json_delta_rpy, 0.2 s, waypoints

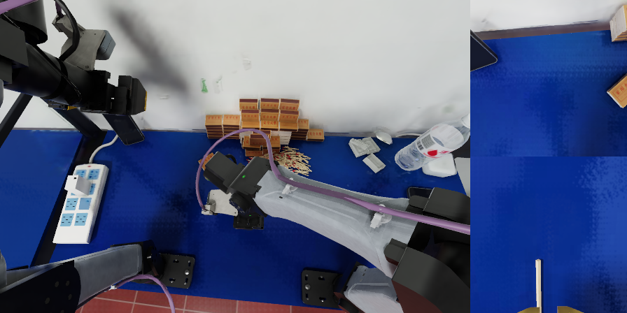R 149 9 39, 1 7 -100, 100 1 1, 3. L 278 270 303, 47 -2 -88, -3 -100 0, 93. Camera 19 -5 628, 44 9 -89, 11 -99 -5

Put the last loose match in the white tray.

{"right": {"position": {"x": -1.1, "y": -1.0, "z": -0.9}, "rotation": {"roll": -0.6, "pitch": -0.6, "yaw": -0.2}, "grip": 0.02}, "left": {"position": {"x": -0.2, "y": -0.1, "z": 0.1}}}
